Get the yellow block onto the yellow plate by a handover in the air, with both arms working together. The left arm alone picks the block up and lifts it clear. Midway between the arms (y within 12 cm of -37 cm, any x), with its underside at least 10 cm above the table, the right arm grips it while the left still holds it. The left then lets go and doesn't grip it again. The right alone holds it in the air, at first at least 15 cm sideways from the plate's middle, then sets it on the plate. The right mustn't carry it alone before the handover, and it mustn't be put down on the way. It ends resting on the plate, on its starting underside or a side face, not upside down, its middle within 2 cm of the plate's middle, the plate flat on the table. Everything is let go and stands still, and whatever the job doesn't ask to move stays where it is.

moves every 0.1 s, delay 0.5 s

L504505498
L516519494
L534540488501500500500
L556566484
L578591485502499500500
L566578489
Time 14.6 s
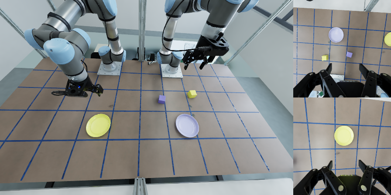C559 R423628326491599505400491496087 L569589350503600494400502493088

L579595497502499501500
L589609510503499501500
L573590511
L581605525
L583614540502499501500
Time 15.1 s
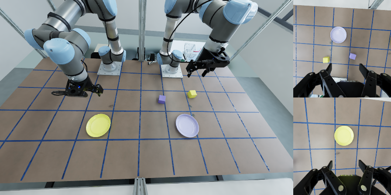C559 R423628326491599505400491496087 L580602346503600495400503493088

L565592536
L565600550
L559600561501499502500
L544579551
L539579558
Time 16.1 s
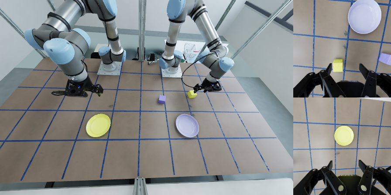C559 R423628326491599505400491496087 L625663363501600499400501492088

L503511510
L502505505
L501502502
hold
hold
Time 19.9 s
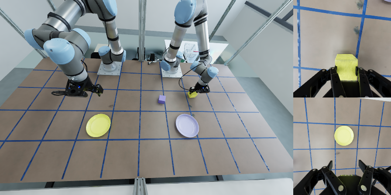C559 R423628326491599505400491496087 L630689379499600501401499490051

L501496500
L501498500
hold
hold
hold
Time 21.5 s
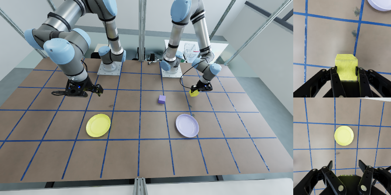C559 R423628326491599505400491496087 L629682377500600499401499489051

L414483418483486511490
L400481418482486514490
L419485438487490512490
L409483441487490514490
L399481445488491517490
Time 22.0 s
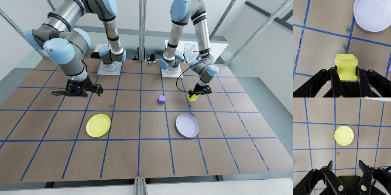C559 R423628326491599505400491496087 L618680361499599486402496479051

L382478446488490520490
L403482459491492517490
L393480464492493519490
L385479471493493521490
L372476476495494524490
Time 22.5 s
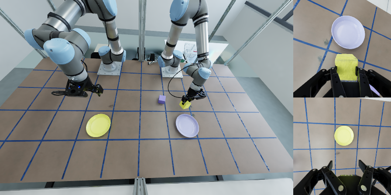C559 R423628326491599505400491496087 L590674337489594468408478468051

L396481484496496520490
L392480491498496521490
L391480497499497522490
L386479503501498523490
L386478509502499523490
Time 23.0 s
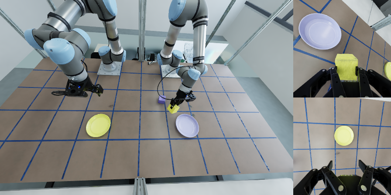C559 R423628326491599505400491496087 L561668326475588459416459464051

L393479513503499521490
L407482516504500519490
L424485516504500515490
L444490513503501511490
L464494509502501507490
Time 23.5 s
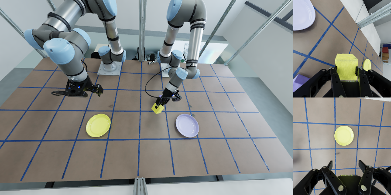C559 R423628326491599505400491496087 L527662324458579455429441462051

L478497506501500504490
L488499503
L493500502
L496501501
L497501501
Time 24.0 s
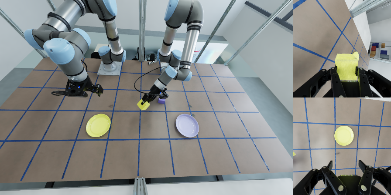C559 R423628326491599505400491496087 L501656328444571458441430459051

L498501501
hold
hold
hold
hold
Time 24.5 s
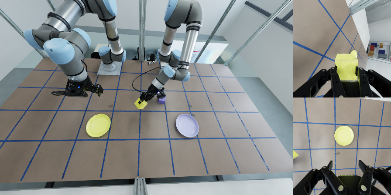C559 R423628326491599505400491496087 L498656329443570458443429459051

R504502500500501499500
R514507499502505496500
R529514497504510492500
R548522496507517487500
R567529495511524482500
R583534496516531479500
R596536497521536477500
R605535499526540477500
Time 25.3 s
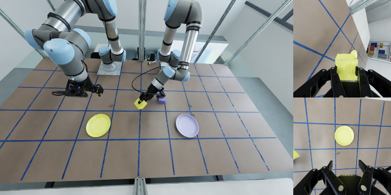C559 R424629326492600505400492498087 L497656329443570458443429459051

R610533501530542478500
R610529502533543480500
R606524503535542482500
R598520503535539485500
R586515502533534488500
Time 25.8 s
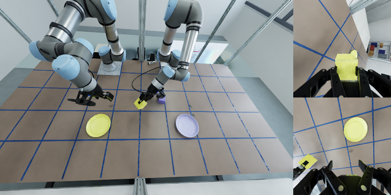C559 R444637325513598517403509523087 L497656329443570458443429459051

R570511502529528491500
R552508501523520494500
R533505501515513496500
R520503500509507498500
R510501500505504499500
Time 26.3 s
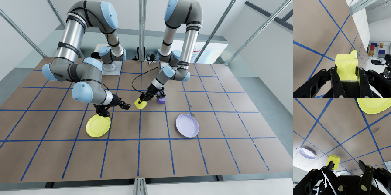C559 R476646324544583534426513566087 L497656329443570458443429459051

R505500500
R503500500
hold
hold
hold
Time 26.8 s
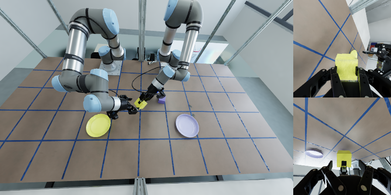C559 R491648324558571541441501581087 L497656329443570458443429459051

hold
R503503502
R505506504
R506508505
R507509506
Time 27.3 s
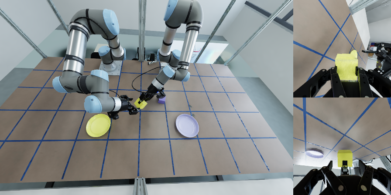C559 R492648324558570541442500582087 L497656329443570458443429459051

R508509506
R508509505
R507508505
R506507505
R506507504
R505507504
R505506504
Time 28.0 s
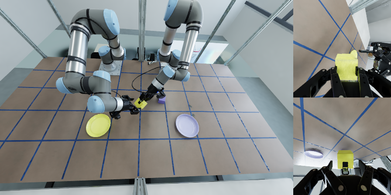C559 R494651326558570541442500582087 L497656329443570458443429459051

R504506504
R504505503
R503504503
R503503502
R502503502
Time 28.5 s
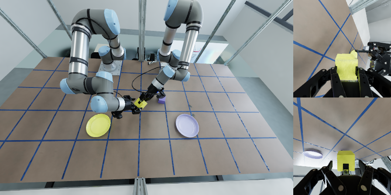C559 R496653327558570541442500582087 L497656329443570458443429459051

R502503502
R502503502
R502503502
R502503502
R502503502
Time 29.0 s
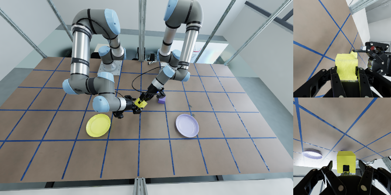C559 R497654328558570541442500582087 L497656329443570458443429459051

R502504502
R502504502
R502504502
R501503502
R501503502500499500460
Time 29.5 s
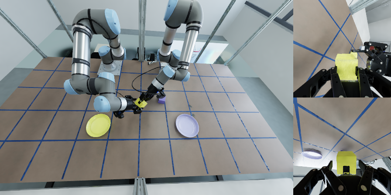C559 R498655328558570541442500582087 L497656329443570458443429459051

R502503502500499500460
R501502502500500500460
R501502501
R500501501499500500460
R500501500499500500460
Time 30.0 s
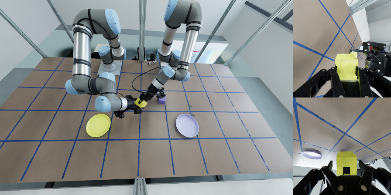C559 R499656329558570541442500582087 L497656329443570458443429459051

R500500500499500500460
R500500500499500500460
R500500500500500500460
hold
L499499501500501501537
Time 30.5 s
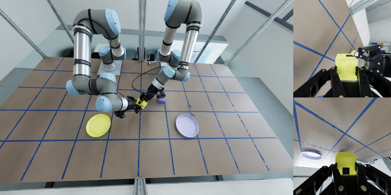C559 R499656329558570541442500582052 L498656329443571458443429459051

L499499501500501501537
L500498501501501501537
L500498501500501500537
L502497502500500500535
L504495502500500500519
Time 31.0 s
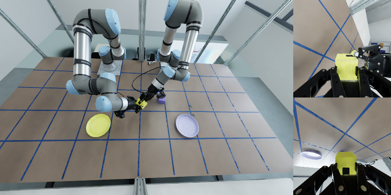C559 R499656329558570541442500582052 L498656329443571458443429459051

L506492504
L508491506
L510488508
L512486509
L513484510
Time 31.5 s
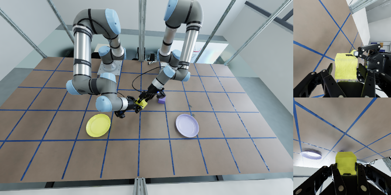C559 R499656329558570541442500582052 L498655329442570459443429459088

L514483510
L514482510
L515482511
L511486508
L508491506
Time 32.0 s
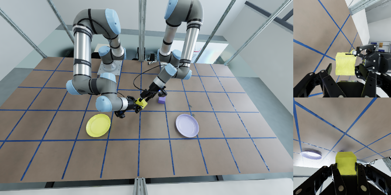C559 R499656329558570541442500582052 L500653331442570459443429459088

L505495503
L503498502
L501499501
hold
hold
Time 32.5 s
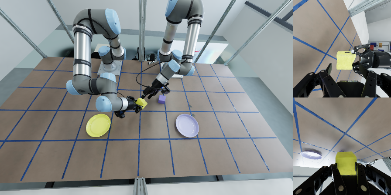C559 R499656329558570541442500581052 L504648334442570459443429459088

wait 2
R492505496498500502490
R470518484493499506490
R437535466486498513490
R398551448478498521490
R410544454481498519490
R382550444477499525490
R409536458483499519490
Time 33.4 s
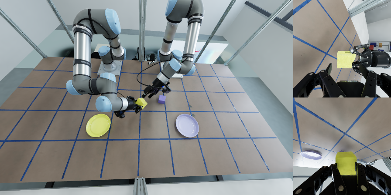C559 R498657329557571541442500581052 L505647334442570459443429459088

R382539450480500525490
R408528462485501520490
R383529457482502525490
R370526457482503529490
R393519467485503524490
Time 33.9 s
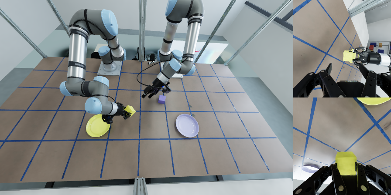C559 R470671315541588526440504580052 L505647334442570459443429459088

R394514471486503524490
R416509479490503519490
R440505486493502513490
R462502491496502508490
R480501495498501504490
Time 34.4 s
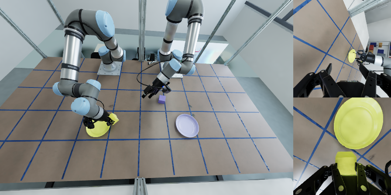C559 R440680304520597511440503580052 L505647334442570459443429459088

R490500498
R496500499
R498501500
hold
hold
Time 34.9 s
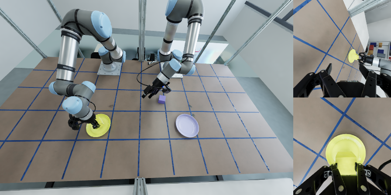C559 R417683298502600501442501581052 L505647334442570459443429459088

hold
hold
R500505500
R499510499
R499515499
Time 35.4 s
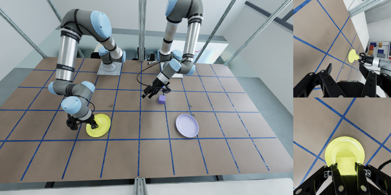C559 R415683298501600500442500581052 L505647334442570459443429459088

R499517499
R499517500
R499517500
R500515500
R500513500
R500511500
R500509500
R500506500500500500537
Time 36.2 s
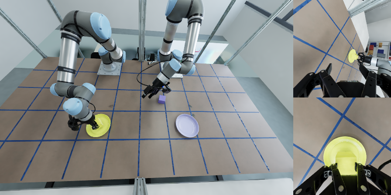C559 R415687298501600500442500581052 L505647334442570459443429459088

R500504500500500500537
R500501500500500500537
R500500500500500500537
R500496500500500500532
R500493500500500500516
